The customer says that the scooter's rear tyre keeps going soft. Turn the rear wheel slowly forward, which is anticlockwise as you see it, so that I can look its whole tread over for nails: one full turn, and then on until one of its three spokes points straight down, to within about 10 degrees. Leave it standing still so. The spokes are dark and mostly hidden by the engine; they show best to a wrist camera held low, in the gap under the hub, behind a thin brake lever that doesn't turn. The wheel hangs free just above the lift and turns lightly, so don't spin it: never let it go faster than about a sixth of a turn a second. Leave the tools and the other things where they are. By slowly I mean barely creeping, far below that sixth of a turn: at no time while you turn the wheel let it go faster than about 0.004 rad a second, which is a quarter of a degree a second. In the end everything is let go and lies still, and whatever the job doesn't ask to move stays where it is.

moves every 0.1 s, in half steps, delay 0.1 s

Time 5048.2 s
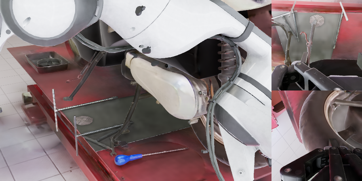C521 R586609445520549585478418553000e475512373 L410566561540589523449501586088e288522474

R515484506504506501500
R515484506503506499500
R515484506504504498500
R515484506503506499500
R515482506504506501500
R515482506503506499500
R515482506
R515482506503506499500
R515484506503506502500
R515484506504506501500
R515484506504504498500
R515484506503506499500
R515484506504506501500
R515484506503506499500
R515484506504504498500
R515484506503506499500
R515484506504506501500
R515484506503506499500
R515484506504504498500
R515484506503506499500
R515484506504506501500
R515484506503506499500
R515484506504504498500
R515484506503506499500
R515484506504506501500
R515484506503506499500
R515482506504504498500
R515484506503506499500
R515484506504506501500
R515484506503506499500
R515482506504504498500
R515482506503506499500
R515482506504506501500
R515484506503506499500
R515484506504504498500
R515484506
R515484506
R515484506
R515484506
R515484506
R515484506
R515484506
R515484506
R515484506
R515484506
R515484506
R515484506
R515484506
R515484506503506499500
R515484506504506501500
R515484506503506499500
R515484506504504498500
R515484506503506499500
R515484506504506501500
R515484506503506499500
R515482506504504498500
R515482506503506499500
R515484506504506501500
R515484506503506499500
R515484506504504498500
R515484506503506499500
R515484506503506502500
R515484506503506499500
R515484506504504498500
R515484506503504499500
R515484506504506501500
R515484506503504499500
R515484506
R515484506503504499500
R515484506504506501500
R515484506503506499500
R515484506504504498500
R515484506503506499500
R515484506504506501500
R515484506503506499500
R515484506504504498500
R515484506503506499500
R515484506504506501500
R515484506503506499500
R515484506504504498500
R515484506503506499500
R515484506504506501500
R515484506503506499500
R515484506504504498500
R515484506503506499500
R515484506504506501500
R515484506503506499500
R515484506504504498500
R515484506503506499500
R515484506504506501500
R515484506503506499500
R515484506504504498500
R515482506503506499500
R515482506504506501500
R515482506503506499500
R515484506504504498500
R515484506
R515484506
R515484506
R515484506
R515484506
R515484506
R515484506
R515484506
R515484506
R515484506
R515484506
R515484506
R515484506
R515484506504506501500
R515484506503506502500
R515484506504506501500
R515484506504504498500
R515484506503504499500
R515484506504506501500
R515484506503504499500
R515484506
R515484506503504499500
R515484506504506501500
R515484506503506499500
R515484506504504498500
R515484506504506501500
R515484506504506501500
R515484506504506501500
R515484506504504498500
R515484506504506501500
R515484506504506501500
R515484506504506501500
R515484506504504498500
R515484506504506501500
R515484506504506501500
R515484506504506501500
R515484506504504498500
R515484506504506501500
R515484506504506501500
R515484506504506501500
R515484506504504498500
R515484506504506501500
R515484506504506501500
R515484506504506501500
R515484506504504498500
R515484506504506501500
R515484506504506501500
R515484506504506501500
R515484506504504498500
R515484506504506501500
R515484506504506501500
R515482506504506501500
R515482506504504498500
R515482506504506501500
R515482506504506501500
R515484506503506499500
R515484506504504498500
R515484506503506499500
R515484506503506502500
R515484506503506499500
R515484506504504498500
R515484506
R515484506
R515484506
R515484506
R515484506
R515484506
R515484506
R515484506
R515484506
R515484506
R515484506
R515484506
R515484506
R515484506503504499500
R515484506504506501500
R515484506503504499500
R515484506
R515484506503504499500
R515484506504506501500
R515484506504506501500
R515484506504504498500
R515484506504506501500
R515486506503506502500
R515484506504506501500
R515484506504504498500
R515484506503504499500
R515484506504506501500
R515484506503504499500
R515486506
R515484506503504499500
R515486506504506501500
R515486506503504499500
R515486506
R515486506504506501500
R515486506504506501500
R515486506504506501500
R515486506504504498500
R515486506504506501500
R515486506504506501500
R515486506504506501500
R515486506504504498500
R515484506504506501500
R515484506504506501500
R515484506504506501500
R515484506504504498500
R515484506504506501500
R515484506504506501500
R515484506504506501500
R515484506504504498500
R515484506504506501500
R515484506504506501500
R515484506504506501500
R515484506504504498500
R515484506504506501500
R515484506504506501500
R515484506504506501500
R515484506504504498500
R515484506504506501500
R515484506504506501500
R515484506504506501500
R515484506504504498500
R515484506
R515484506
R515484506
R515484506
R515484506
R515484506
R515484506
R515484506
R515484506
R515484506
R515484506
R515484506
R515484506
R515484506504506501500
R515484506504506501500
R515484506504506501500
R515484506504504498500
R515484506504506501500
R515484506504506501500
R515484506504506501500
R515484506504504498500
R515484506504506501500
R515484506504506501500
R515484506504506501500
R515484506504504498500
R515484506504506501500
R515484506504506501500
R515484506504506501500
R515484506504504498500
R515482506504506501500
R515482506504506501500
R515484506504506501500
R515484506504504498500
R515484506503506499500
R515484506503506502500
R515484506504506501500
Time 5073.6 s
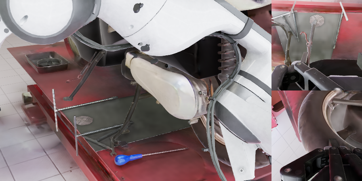C521 R587607445520549585478418553000e475512373 L410566561540589523449501586088e288522474

R515484506504504498500
R515484506503504499500
R515484506504506501500
R515484506
R515484506504504498500
R515484506503504499500
R515484506504506501500
R515484506503504499500
R515484506
R515484506503504499500
R515484506504506501500
R515484506504506501500
R515484506504504498500
R515484506504506501500
R515484506503506502500
R515484506504506501500
R515484506504504498500
R515484506503504499500
R515484506504506501500
R515484506503504499500
R515486506
R515486506503504499500
R515486506504506501500
R515486506503504499500
R515486506
R515486506
R515486506
R515486506
R515486506
R515486506
R515486506
R515486506
R515486506
R515486506
R515486506
R515486506
R515486506
R515486506
R496498488
R476508467503504499500
R469514460504504501500
R465514459
R459516465
R452540489
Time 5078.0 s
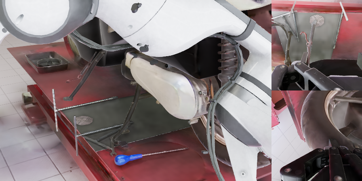C521 R587607441522549585479418553000e475512372 L410566561540589523449501586088e288522474

R448564506
R447578514
R448592527
R451600537
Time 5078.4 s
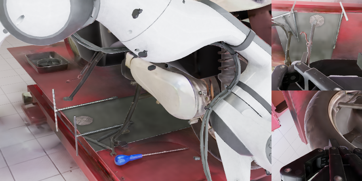C521 R583614442521547586479417551000e476513373 L410566561540589523449501586088e288522474

R455594537
R454592543
R452588549
R454578546
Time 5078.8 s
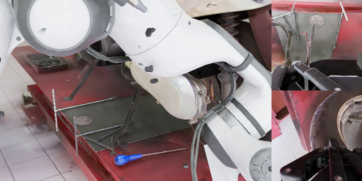C521 R580624448520547586479416551000e479516375 L410566561540589523449501586088e288522474

R454574553
R456568555
R460562552
R468550536
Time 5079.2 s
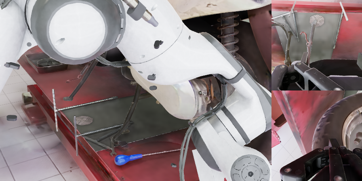C521 R574633459520547586479416550000e482520379 L410566561540589523449501586088e288522474

R473542530
R478536526
R478534526
R476532525
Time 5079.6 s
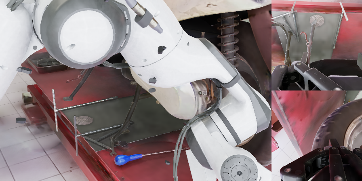C521 R573635463520547586479416550000e483521381 L410566561540589523449501586088e288522474

R477532520
R479530517
R479530513
R479528513
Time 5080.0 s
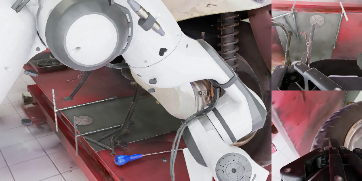C521 R571637467520547586479416550000e483522383 L410566561540589523449501586088e288522474

R479530513
R480528508
R481526504
R482524498
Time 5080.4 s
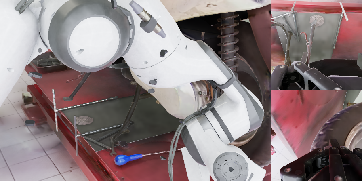C521 R571638470520547586478416550000e483523384 L410566561540589523449501586088e288522474

R483522496
R485522494
R485522494
R483520496
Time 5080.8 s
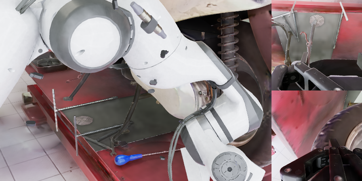C521 R571639470521547586479417551000e484524384 L410566561540589523449501586088e288522474

R485514494
R487506494
R492500494
R496494495
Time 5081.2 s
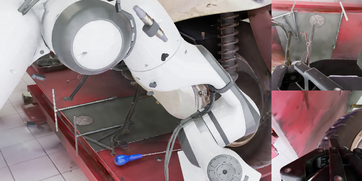C521 R569642470521548585479417552000e484524384 L410566561540589523449501586088e288522474

R498492496
R499492497
R499492497
R499492497
R497494498
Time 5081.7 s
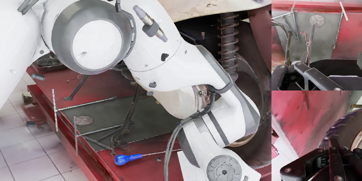C521 R569641470521548585479417552000e484524384 L410566561540589523449501586088e288522474

R497496498
hold
hold
hold
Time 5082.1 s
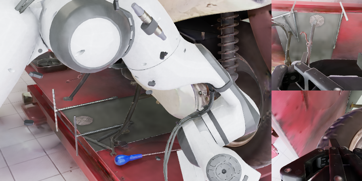C521 R569641469521548585479417552000e483523384 L410566561540589523449501586088e288522474

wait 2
R502500501500502500500
R503500499
R504500501499500497500
R504500501500500500500
R504500501
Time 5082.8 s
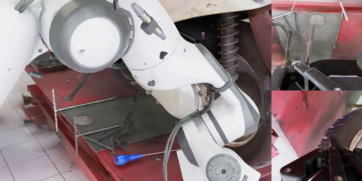C521 R569641469521548585479417552000e483523384 L410566561540589523449501586088e288522474

R506500499
R506500499498500499500
R506500499
R504500501499502502500
R507500500500500500500
R507500500
R507500500
R507500500
R504502501
R503504499
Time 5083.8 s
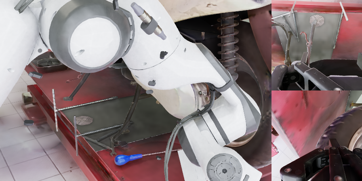C521 R570640469522548585479417552000e483523384 L410566561540589523449501586088e288522474

R503504499
R503504499
R502504501
R502504501
R502504501
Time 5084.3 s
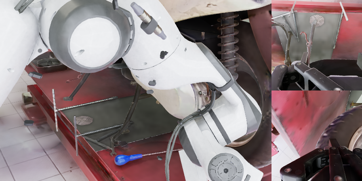C521 R570640469522548585479417552000e483523384 L410566561540589523449501586088e288522474

R502504501
hold
R502500501
hold
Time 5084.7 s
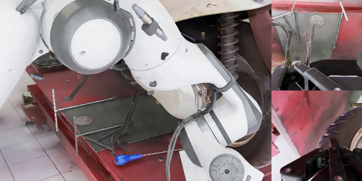C521 R570640469522548585479417552000e484524384 L410566561540589523449501586088e288522474

hold
hold
hold
hold
hold
hold
hold
hold
hold
hold
R500500500
hold
hold
hold
hold
hold
hold
hold
hold
R502500501
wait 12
R503500499
hold
hold
hold
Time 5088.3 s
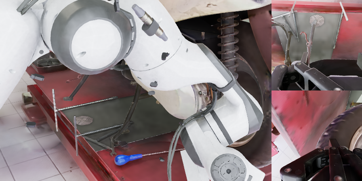C521 R571640469521548585479417552000e484524384 L410566561540589523449501586088e288522474

hold
hold
hold
hold
hold
hold
hold
hold
hold
hold
hold
hold
hold
R502500501
hold
hold
hold
hold
hold
R501500498
hold
hold
hold
hold
hold
hold
hold
hold
R500500500
hold
hold
hold
hold
R502500501
hold
hold
hold
hold
hold
hold
hold
hold
hold
R500498500
hold
hold
R500500500
R500500500
hold
hold
hold
hold
hold
hold
R501500498
R503500499
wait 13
R500498500
hold
hold
hold
hold
R500500500
hold
hold
hold
hold
hold
hold
hold
R501500498
R503500499
R502498501
hold
R500500500
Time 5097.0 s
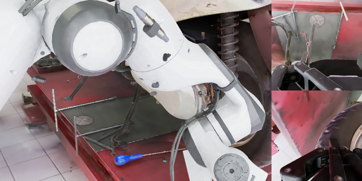C521 R573640469521548585479417552000e484525384 L410566561540589523449501586088e288522474

hold
hold
hold
hold
hold
hold
R500500500
hold
hold
hold
hold
R502500501
hold
hold
hold
hold
hold
hold
hold
hold
hold
R503500499
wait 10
R504500501
R504500501
R504500501
R504500501
R504500501
R504500501
R504500501
R504500501
R504500501
R506498499
R506500499
R506500499
R506500499
R506500499
R506500499
R506500499
R506500499
R506500499
R506500499
R506500499
R506500499
R506500499
R506500499
R506500499
R506500499
R506500499
R506500499
R506500499
R507500500
R507498500
R507498500
R507498500
R507498500
R507498500
R507498500
R507498500
R507498500
R507498500
R507498500
R507498500
R507498500
R507498500
R507498500
R509498501
R509498501
R509498501
R509498501
R510498500
R510498500
R510498500
R510498500
R510498500
R510498500
R509498501
R509498501
R510498500
R510498500
R509498501
R509498501
R510498500
R509498501
R509498501
R510498500
R510498500
R509498501
R509498501
R510498500
R510498500
R510498500
R512498501
R512498501
R512496501
R512496501
R512496501
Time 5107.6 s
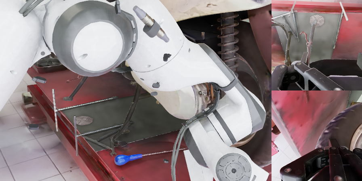C521 R573640469520548585479417552000e485525384 L410566561540589523449501586088e288522474

R512496501
R512496501
R512496501
R512496501
R512496501
R512496501
R513496502
R513494502
R513494502
R513494502
R513494502
R513494502
R513494502
R513494502
R513494502
R513494502
R515494503
R515494503
R515492503
R515492503
R515492503
R515492503
R515492503
R515492503
R515492503
R515492503
R515492503
R517492504
R517492504
R517490504
R517490504
R517490504
R517490504
R517490504
R517490504
R517490504
R517490504
R517490504
R517490504
R517490504
R517490504
R517490504
R517490504
R517490504
R517490504
R517490504
R517490504
R517490504
R517490504
R517490504
R517490504
R517490504
R517490504
R517490504
R517490504
R517490504
R517490504
R517490504
R517490504
R518490502
R518490502
R518490502
R518490502
R518490502
R518490502
R518490502
R518490502
R518490502
R518490502
R518490502
R518490502
R518490502
R518490502
R518490502
R518490502
R518490502
R518490502
R518490502
R518488502
R518488502
R518488502
R518488502
R518488502
R518488502
R518488502
R518488502
R518488502
R518488502
R518488502
R518488502
R518488502
R518488502
R518488502
R518488502
R518488502
R518488502
R518488502
R519488501
R519488501
R519488501
R518488502
R518488502
R518488502
R518488502
R518488502
R518488502
R518488502
R518488502
R518488502
R518488502
R518488502
R518488502
R518488502
R518488502
R518488502
R518488502
R518488502
R518488502
R518488502
R519488501
R519488501
R519488501
R519488501
R519488501
R519488501
R519488501
R519488501
R519488501
R519488501
R519488501
R519488501
R519488501
R519488501
R519488501
R519488501
R519488501
R519488501
R519488501
R519488501
R519488501
R519488501
R519488501
R519488501
R519488501
R519488501
R519488501
R519488501
R519488501
R519488501
R519488501
R519488501
R519488501
R519488501
R519488501
R519488501
R519488501
R519488501
R519488501
R519488501
R519488501
R519488501
R519488501
R519488501
R519488501
R519488501
R519488501
R519488501
R519488501
R519488501
R519488501
R519488501
R519488501
R520488499
R520488499
R520488499
R519488501
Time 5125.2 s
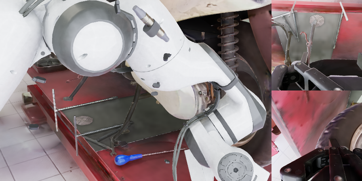C521 R573640468520549585479417552000e485525384 L410566561540589523449501586088e288522474

R519488501
R519488501
R519488501
R519488501
R519488501
R519488501
R519488501
R519488501
R519488501
R519488501
R520488499
R520488499
R520488499
R520488499
R520488499
R520488499
R520488499
R520488499
R520488499
R520488499
R520488499
R520488499
R520488499
R520488499
R520488499
R520488499
R520488499
R520488499
R520488499
R520488499
R520488499
R520488499
R520488499
R520488499
R520488499
R520488499
R520488499
R520488499
R520488499
R520488499
R520488499
R520486499
R520488499
R520488499
R520486499
R520488499
R520486499
R520486499
R520486499
R520488499
R520488499
R520486499
R520488499
R520488499
R520486499
R520488499
R520488499
R520488499
R520488499
R520488499
R520488499
R520486499
R520486499
R520486499
R520486499
R520486499
R520486499
R521486497
R521486497
R521486497
R520486499
R520486499
R520486499
R520486499
R520488499
R520486499
R520486499
R520486499
R520486499
R520486499
R521486497
R521486497
R521486497
R521486497
R520486499
R521486497
R521486497
R521486497
R521486497
R521486497
R521486497
R521486497
R521486497
R521486497
R521486497
R521486497
R521486497
R521486497
R521486497
R521486497
R521486497
R521486497
R521486497
R521486497
R521486497
R521486497
R521486497
R521486497
R521486497
R521486497
R521486497
R521486497
R521486497
R521486497
R521486497
R521486497
R521486497
R521486497
R521486497
R521486497
R521486497
R521486497
R521486497
R521486497
R521486497
R521486497
R521486497
R521486497
R521486497
R521486497
R521486497
R521486497
R521486497
R521486497
R521486497
R521486497
R521486497
R522486496
R522486496
R521486497
R521486497
R521486497
R521486497
R521486497
R521486497
R521486497
R522486496
R522486496
R522486496
R521486497
R521486497
R521486497
R522486496
R522486496
R522486496
R522486496
R522486496
R522486496
R522486496
R522486496
R522486496
R522486496
R522486496
R522486496
R522486496
R522486496
R522486496
R522486496
R522486496
R522486496
R522486496
R522486496
R522486496
R522486496
R522486496
R522486496
R522486496
R522486496
R522486496
R522486496
R522486496
R522486496
R522486496
R522486496
R522486496
R522486496
R522486496
R522486496
R522486496
R522486496
R522486496
R522486496
R522486496
R522486496
R522486496
R522486496
R522486496
R522486496
R522486496
R522486496
R522486496
R522486496
R522486496
R522486496
R522486496
R522486496
R522486496
R523486494
R523484494
R523484494
R522486496
R522486496
R522486496
R522486496
R522486496
R522486496
R522484496
R522486496
R522486496
R522484496
R522486496
R523486494
R523486494
R523484494
R523484494
R523484494
R522484496
R522484496
R522486496
R522484496
R522484496
R522484496
R522486496
R523486494
R522484496
R522484496
R522484496
R522484496
R522484496
R522484496
R523484494
R523486494501506498500
R523486494
R523484494501504496500
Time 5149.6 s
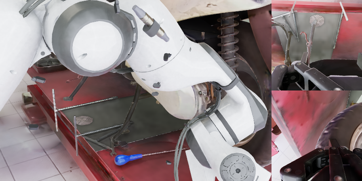C521 R573640468519548585479417552000e485525384 L410566561540589523449501586088e288522474

R523484494
R523484494501506498500
R523484494499504497500
R523484494501504496500
R523486494501504496500
R523486494501506498500
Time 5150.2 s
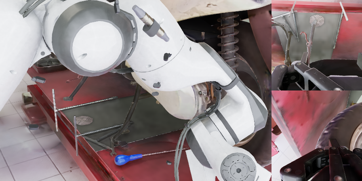C521 R573640468519549585479417552000e485525384 L410566561540589523449501586088e288522474

R523486494501506496500
R523486494501504496500
R523486494501506496500
R523484494501506498500
R523484494501506496500
R523484494501504496500
R523484494501506496500
R523484494501506498500
R523484494501506496500
R523486494499504494500
R523484494501504496500
R523484494499506497500
R523484494501506496500
R523484494499504494500
R523484494501506496500
R523484494501506498500
R523484494501506496500
R523484494499504494500
R523484494501506496500
R523484494501506498500
R523484494501506496500
R523484494500504493500
R523484494501504496500
R523484494501506496500
R523484494501504496500
R523484494500504493500
R523484494501506496500
R523484494501506496500
R523484494501506496500
R523484494500504493500
R523484494501506496500
R523484494501506496500
R523484494501506496500
R523484494500504493500
R523484494501506496500
R523484494501506496500
R523484494501506496500
R523484494500504493500
R523484494500504493500
R523484494500504493500
R523484494500504493500
R523484494500504493500
R523484494500504493500
R523484494500504493500
R523484494500504493500
R523484494500504493500
R523484494500504493500
R523484494500504493500
R523484494500504493500
R523484494500504493500
R523484494500504493500
R523484494501506496500
R524484492499506497500
R523484494501506496500
R523484494500504493500
R524484492501506496500
R524484492501506496500
R524484492501506496500
R524484492500504493500
R524484492501506496500
R524484492501506496500
R524484492501506496500
R524484492500504493500
R524484492501506496500
R524484492501506496500
R524484492501506496500
R524484492500504493500
R524484492501506496500
R524484492501506496500
R524484492501506496500
R524484492500504493500
R524484492501506496500
R524484492501506496500
R524484492501506496500
R524484492500504493500
R524484492501506496500
R524484492501506496500
R524484492501506496500
R524484492500504493500
R524484492501506496500
R524484492501506496500
R524484492501506496500
R524484492500504493500
R524484492501506496500
R524484492501506496500
R524484492501506496500
R524484492500504493500
R524484492501506496500
R524484492501506496500
R524484492501506496500
R526484491500504493500
R526484491501506496500
R526484491501506496500
R524484492501506496500
R524484492500504493500
R524484492501506496500
R526484491499506497500
R524484492501506496500
R524484492500504493500
R524484492500504493500
R524484492500504493500
R524484492500504493500
R524484492500504493500
R524484492500504493500
R524484492500504493500
R524484492500504493500
R524484492500504493500
R524484492500504493500
R524484492500504493500
R524484492500504493500
R524484492500504493500
R524484492500504493500
R524484492501506496500
R524484492499506497500
R526484491501506496500
R524484492500504493500
R526484491501506496500
R526484491499506497500
R526484491501506496500
R524484492500504493500
R524484492501506496500
R524484492499506497500
R526484491501506496500
R526484491500504493500
R526484491501506496500
R524484492499506497500
R524484492501506496500
R524484492500504493500
R524484492501506496500
R524484492499506497500
R526484491501506496500
R526484491500504493500
R526484491501506496500
R524484492499506497500
R524484492501506496500
R524484492500504493500
R526484491501506496500
R526484491499506497500
R526484491501506496500
R526484491500504493500
R526484491501506496500
R526484491499506497500
R524484492501506496500
R524484492500504493500
R524484492501506496500
R524484492499506497500
R524484492501506496500
R526484491500504493500
R526484491499506494500
R526484491501506496500
R526484491499506494500
R526484491500504493500
R526484491499506494500
R526484491501506496500
R526484491499506494500
R526484491500504493500
R526484491499506494500
R526484491501506496500
R526484491499506494500
R526484491500504493500
R526484491500504493500
R526484491500504493500
R526484491500504493500
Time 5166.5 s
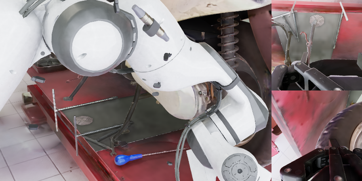C521 R573639467518548586480417552000e485525384 L410566561540589523449501586088e288522474

R524484492500504493500
R524484492500504493500
R524484492499504494500
R524484492499504494500
R524484492499504494500
R524484492499504494500
R524484492499506494500
R524484492499506494500
R524484492499506494500
R524484492499506494500
R524484492501506496500
R524484492501508498500
R524484492501506496500
R524484492499506494500
R524484492501506496500
R524484492499508497500
R524484492501506496500
R524484492500506493500
R524484492501506496500
R524484492499506497500
R524484492501506496500
R524484492500506493500
R524484492501506496500
R524484492499506497500
R524484492501506496500
R524484492500506493500
R524484492501506496500
R524484492499506497500
R524484492501506496500
R526484491500506493500
R526484491501506496500
R524484492499506497500
R526484491501506496500
R526484491500506493500
R526484491501506496500
R526484491501506496500
R526484491501506496500
R526484491500506493500
R526484491501506496500
R526484491499506497500
R526484491501506496500
R526484491500506493500
R526484491501506496500
R526484491501506496500
R526484491501506496500
R526484491500506493500
R526484491501506496500
R526484491501506496500
R526484491501506496500
R526484491500506493500
R526484491501506496500
R526484491501506496500
R526482491501506496500
R526482491500506493500
R526482491501506496500
R526482491501506496500
R526482491501506496500
R526482491500506493500
R526482491500506493500
R526482491500506493500
R526482491500506493500
R526482491500506493500
R526482491500506493500
R526482491500506493500
R526482491500506493500
R526482491500506493500
R526482491500506493500
R526482491500506493500
R526482491500506493500
R526482491500506493500
R526482491500506493500
R526482491501506496500
R526482491501506496500
R526482491501506496500
R526482491500506493500
R526482491501506496500
R526482491499506497500
R526482491501506496500
R526482491500506493500
R526484491501506496500
R526484491501506496500
R526482491501506496500
R526482491500506493500
R526482491501506496500
R526482491501506496500
R526482491501506496500
R526482491500506493500
R526482491501506496500
R526482491501506496500
R526482491501506496500
R526482491500506493500
R526482491501506496500
R526482491501506496500
R526482491501506496500
R526482491500506493500
R526482491501506496500
R526482491501506496500
R526482491501506496500
R526482491500506493500
R526482491501506496500
R527482489501506496500
R527482489501506496500
R526482491500506493500
R526482491501506496500
R526482491499508497500
R526482491501506496500
R526482491500506493500
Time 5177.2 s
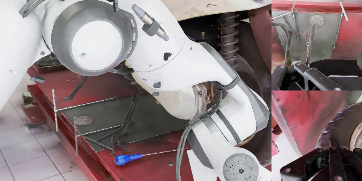C521 R574639467518549586479417552000e485525383 L410566561540589523449501586088e288522474

R526482491501506496500
R526482491501506496500
R526482491501506496500
R526482491500506493500
R527482489501506496500
R527482489501506496500
R527482489501506496500
R526482491500506493500
R526482491501506496500
R526482491499508497500
R526482491501506496500
R526482491500506493500
R526482491500506493500
R526482491500506493500
R526482491500506493500
R526482491500506493500
R526482491500506493500
R526482491500506493500
R526482491500506493500
R526482491500506493500
R526482491500506493500
R526482491500506493500
R526482491500506493500
R526482491500506493500
R526482491500506493500
R526482491501506496500
R527482489501506496500
R527482489501506496500
R526482491500506493500
R526482491501506496500
R526482491499506497500
R526482491501506496500
R526482491500506493500
R526482491501506496500
R526482491501508496500
R526482491501506496500
R526482491500506493500
R526482491501506496500
R526482491501508496500
R526482491501506496500
R526482491500506493500
R526482491501506496500
R526482491501508496500
R527482489501506496500
R527482489500506493500
R527482489501506496500
R527482489501508496500
R527482489501506496500
R527482489500506493500
R527482489501506496500
R527482489501508496500
R527482489501506496500
R527482489500506493500
R527482489501506496500
R527482489501508496500
R527482489501506496500
R527482489500506493500
R527482489501506496500
R527482489501508496500
R527482489501506496500
R527482489500506493500
R527482489501506496500
R527482489501508496500
R527482489501506496500
R527482489500506493500
R527482489501506496500
R527482489499508497500
R527482489501506496500
R527482489500506493500
R527482489501506496500
R527482489501508496500
R527482489501506496500
R527482489500506493500
R527482489500506493500
R527482489500506493500
R527482489500506493500
R527482489500506493500
R527482489500506493500
R527482489500506493500
R527482489500506493500
R527482489500506493500
R527482489500506493500
R527482489500506493500
R527482489500506493500
R527482489500506493500
R527482489500506493500
R527482489501506496500
R527482489501508496500
R527482489501506496500
R527482489500506493500
R527482489501506496500
R527482489501508496500
R527482489501506496500
R527482489500506493500
R527482489501506496500
R527482489501508496500
R527482489501506496500
R527482489500506493500
R527482489501506496500
R528482487501508496500
R528482487501506496500
R528482487500506493500
R528482487501506496500
R527482489499508497500
R527482489499506494500
R527482489500506493500
R527482489499506494500
R527482489501508496500
R527482489501506496500
R527482489500506493500
R527482489501506496500
R527482489501508496500
R527482489501506496500
R527482489500506493500
R527482489501506496500
R527482489501508496500
R527482489501506496500
R527482489500506493500
R527482489501506496500
R528482487501508496500
R528482487501506496500
R528482487500506493500
R528482487501506496500
R527482489499508497500
R527482489501506496500
R527482489500506493500
R527482489501506496500
R527482489501508496500
R527482489501506496500
R527482489500506493500
R527482489501506496500
R527482489501508496500
R528482487501506496500
R528482487500506493500
R528482487500506493500
R527482489500506493500
R527482489500506493500
R527482489500506493500
R527482489500506493500
R527482489500506493500
R527482489500506493500
R527482489500506493500
R527482489500506493500
R527482489500506493500
R527482489500506493500
R527482489500506493500
R527482489500506493500
R527482489501506496500
R528482487501508496500
R528482487501506496500
R528482487500506493500
R528482487501506496500
R527482489499508497500
R527482489501506496500
R527482489500506493500
R527482489501506496500
R527482489501508496500
R527482489501506496500
R527482489500506493500
R527482489501506496500
R527482489501508496500
R528482487501506496500
R528482487500506493500
R528482487501506496500
R527482489501508496500
R527482489501506496500
R527482489500506493500
R527482489501506496500
R527482489499508497500
R527482489501506496500
R528482487500506493500
R528482487501506496500
R528482487501508496500
R528482487501506496500
R528482487500506493500
R528482487501506496500
R527482489501508496500
R527482489501506496500
R527482489500506493500
R527482489501506496500
R528482487501508496500
R528482487501506496500
R528482487500506493500
R528482487501506496500
R527482489499508497500
R527482489501506496500
R527482489500506493500
R527482489501506496500
R527482489501508496500
R527482489501506496500
R528482487500506493500
R528482487501506496500
R528482487501508496500
R528482487501506496500
R528482487500506493500
R527482489500506493500
R527482489500506493500
R527482489500506493500
R527482489500506493500
R527482489500506493500
R527482489500506493500
R527482489500506493500
R527482489500506493500
R527482489500506493500
R527482489500506493500
R527482489500506493500
R527482489500506493500
R527482489500506493500
R527482489501506496500
R527482489501508496500
R527482489501506496500
R527482489500506493500
R528482487501506496500
R528482487501508496500
R528482487501506496500
R527482489500506493500
R528482487501506496500
R528482487499508497500
R527482489501506496500
R527482489500506493500
R527482489501506496500
R527482489501508496500
R527482489501506496500
R527482489500506493500
R527482489501506496500
R527482489501508496500
R527482489501506496500
R528482487500506493500
R528482487501506496500
R528482487501508496500
R528482487501506496500
R527482489500506493500
R527482489501506496500
R527482489501508496500
R528482487501506496500
R528482487500506493500
R528482487501506496500
R527482489501508496500
R527482489501506496500
R527482489500506493500
R528482487501506496500
R528482487501508496500
R528482487501506496500
R527482489500506493500
R527482489501506496500
R527482489501508496500
R527482489501506496500
R527482489500506493500
R528482487501506496500
R528482487499508497500
R528482487501506496500
R527482489500506493500
R527482489501506496500
R527482489502508497500
R527482489501506496500
R527482489500506493500
R527482489500506493500
R527482489500506493500
R527482489500506493500
R527482489500506493500
R527482489500506493500
R527482489500506493500
R527482489500506493500
R527482489500506493500
R527482489500506493500
R527482489500506493500
R527482489500506493500
R527482489500506493500
R527482489500506493500
R527482489501506496500
R527482489502508497500
R527482489501506496500
R527482489500506493500
R528482487501506496500
R528482487502508497500
R528482487501506496500
R527482489500506493500
R527482489501506496500
R527482489502508497500
R527482489501506496500
R527482489500506493500
R527482489501506496500
R527482489502508497500
R527482489501506496500
R528482487500506493500
R528482487501506496500
R528482487501508498500
R528482487501506496500
R527482489500506493500
R527482489501506496500
R527482489501508496500
R527482489501506496500
R527482489500506493500
R527482489501506496500
R527482489501508496500
R527482489501506496500
R528482487500506493500
R528482487501506496500
R528482487501508496500
R528482487501506496500
R527482489500506493500
R528482487501506496500
R528482487502508497500
R528482487501506496500
R527482489500506493500
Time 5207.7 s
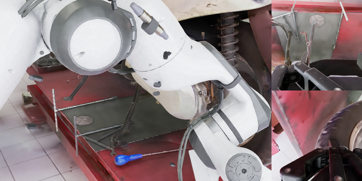C521 R574638466518549585479417552000e484524383 L410566561540589523449501586088e288522474

R527482489501506496500
R527482489502508497500
R527482489501506496500
R527482489500506493500
R527482489501506496500
R528482487502508497500
R527482489501506496500
R527482489500506493500
R528482487501506496500
R528482487502508497500
R528482487501506496500
R527482489500506493500
R527482489500506493500
R527482489500506493500
R527482489500506493500
R527482489500506493500
R527482489500506493500
R527482489500506493500
R527482489500506493500
R527482489500506493500
R527482489500506493500
R527482489500506493500
R527482489500506493500
R527482489500506493500
R527482489500506493500
R527482489501506496500
R527482489502508497500
R527482489501506496500
R527482489500506493500
R527482489501506496500
R528482487502508497500
R528482487501506496500
R528482487500506493500
R528482487501506496500
R527482489502508497500
R527482489501506496500
R527482489500506493500
R527482489501508496500
R528482487502508497500
R528482487501508496500
R528482487500506493500
R528482487501508496500
R528482487502508497500
R528480487501506496500
R528482487500506493500
R528482487501508496500
R527482489502508497500
R527482489501508496500
R528482487502506494500
R528482487501508496500
R528482487502508497500
R528482487501508496500
R528482487502506494500
R528482487501508496500
R528480487502508497500
R528480487501508496500
R528480487500506493500
R528482487501508496500
R528482487502508497500
R528480487501508496500
R528480487500506493500
R528480487501508496500
R528480487502508497500
R528480487501508496500
R528480487500506493500
R528480487501508496500
R528480487502508497500
R528480487501508496500
R528480487500506493500
R528480487501508496500
R528480487502508497500
R528480487501508496500
R528480487500506493500
R528480487500506493500
R528480487500506493500
R528480487502506494500
R528480487502506494500
R528480487502506494500
R528480487500506493500
R528482487500506493500
R528482487500506493500
R528482487500506493500
R528482487500506493500
R528482487500506493500
R528482487500506493500
R528482487500506493500
R528482487501508496500
R528482487501508498500
R528482487501508496500
R528482487500506493500
R528482487501506496500
R528480487501508496500
R528480487501506496500
R528482487500506493500
R528482487501508496500
R525482488502508497500
R526482486501508496500
R526482486500506493500
R526482486501508496500
R526482486502508497500
R526482486501508496500
R526482486500506493500
R526482486501508496500
R526482486502508497500
R526482486501508496500
R526482486500506493500
R526482486501508496500
R526482486502508497500
R526482486501508496500
R526482486500506493500
R526480486501508496500
R526480486502508497500
R526480486501508496500
R526480486500506493500
R526480486501508496500
R526480486502508497500
R526480486501508496500
R526480486500506493500
R526480486501508496500
R526480486502508497500
R526480486501508496500
R526480486500506493500
R526480486501508496500
R526480486502508497500
R526480486501508496500
R526480486500506493500
R526480486501508496500
R526480486502508497500
R526480486501508496500
R526480486500506493500
R526480486501508496500
R526480486502508497500
R526480486501508496500
R526480486500506493500
R526480486500506493500
R526480486500506493500
R526480486500506493500
R526480486500506493500
R526480486500506493500
R526480486500506493500
R526480486500506493500
R526480486500506493500
R526482486500506493500
R526482486500506493500
R526482486500506493500
R526482486500506493500
R526482486500506493500
R526482486501508496500
R526482486502508497500
R526482486501508496500
R526480486500506493500
R526480486501508496500
R526480486502508497500
R526480486501508496500
R526480486500506493500
R526480486501508496500
R526480486502508497500
R526480486501508496500
R526480486500506493500
R526480486501508496500
R526480486502508497500
R526480486501508496500
R526480486500506493500
R527480485501508496500
R527480485502508497500
R526480486501506496500
R526480486500506493500
R526482486501508496500
R526482486501508498500
R526482486501508496500
R526482486500506493500
R526482486501506496500
R526482486501508496500
R526482486501506496500
R526482486500506493500
R526482486501506496500
R526482486502508497500
R526482486501506496500
R526482486500506493500
R526482486501506496500
R526482486502508497500
R526482486501506496500
R526482486500506493500
R526482486501508496500
R526482486502508497500
R526482486501508496500
R526482486500506493500
R526482486501508496500
R526482486502508497500
R526482486501508496500
R526482486500506493500
R526482486501508496500
R526482486502508497500
R526482486501508496500
R526482486500506493500
R526482486500506493500
R526482486500506493500
R526482486500506493500
R526482486500506493500
R526482486500506493500
R526482486500506493500
R526482486500506493500
R526482486500506493500
R526482486500506493500
R526482486500506493500
R526482486500506493500
R526482486500506493500
R526482486500506493500
R526482486501508496500
R526482486502508497500
R526482486501508496500
R526482486500506493500
R526482486501508496500
R526482486502508497500
R526482486501508496500
R526482486500506493500
R526482486501508496500
R526482486502508497500
R527482485501508496500
R527482485500506493500
R527482485501508496500
R527482485502508497500
R527482485501508496500
R527482485500506493500
R526482486501508496500
R526482486502508497500
R527482485501508496500
R527482485500506493500
R527482485501508496500
R527482485502508497500
R527482485501508496500
R527482485500506493500
R527482485501508496500
R527482485501508498500
R527482485501508496500
R527482485500506493500
R527482485501506496500
R527482485501508496500
R527482485501506496500
R526482486500506493500
R526482486501506496500
R526482486502508497500
R526482486501508496500
R526482486500506493500
R526482486501508496500
R526482486502508497500
R526482486501508496500
R526482486500506493500
R526482486501508496500
R526482486502508497500
R526482486501508496500
R526482486500506493500
R526482486501508496500
R527482485502508497500
R527482485501508496500
R526482486500506493500
R526482486500506493500
R526482486500506493500
R526482486500506493500
R526482486500506493500
R526482486500506493500
R526482486500506493500
R526482486500506493500
R526482486500506493500
R526482486500506493500
R526482486500506493500
R526482486500506493500
R526482486500506493500
R526482486500506493500
R526482486501508496500
R527482485501508496500
R527482485501508496500
R526482486500506493500
R527482485501508496500
R527482485501508496500
R527482485501508496500
R527482485500506493500
R527482485501508496500
R527482485502508497500
R527482485501508496500
R527482485500506493500
R527482485501508496500
R527482485501508496500
R527482485501508496500
R527482485500506493500
R527482485501508496500
R527482485501508496500
R527482485501508496500
R527482485500506493500
R527482485501508496500
R527482485501508496500
R527482485501508496500
R527482485500506493500
R527480485501508496500
R527480485501508496500
R527480485501508496500
R527482485500506493500
R527482485501506496500
R527482485502508497500
R527482485501508496500
R526482486500506493500
